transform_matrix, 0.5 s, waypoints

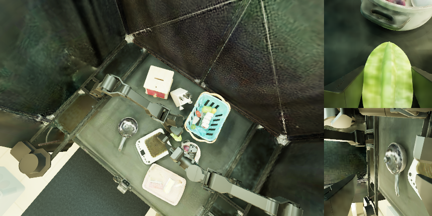R -34 -79 192, 11 92 -38, -1 -38 -93, 61. L 55 -77 31, -13 -62 -77, -99 13 6, 41. Camera -68 -57 971, 22 15 -96, 58 -82 0
right matrix: 0.993 -0.013 0.115 -0.034 -0.111 -0.378 0.919 -0.079 0.032 -0.926 -0.377 0.192; gripper: 0.061
left matrix: -0.059 -0.990 -0.126 0.055 -0.772 0.125 -0.623 -0.077 0.633 0.061 -0.772 0.031; gripper: 0.041

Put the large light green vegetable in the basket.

right gripper: 0.063
left matrix: -0.049 -0.992 -0.115 0.057 -0.744 0.113 -0.659 -0.049 0.667 0.053 -0.743 0.065; gripper: 0.031
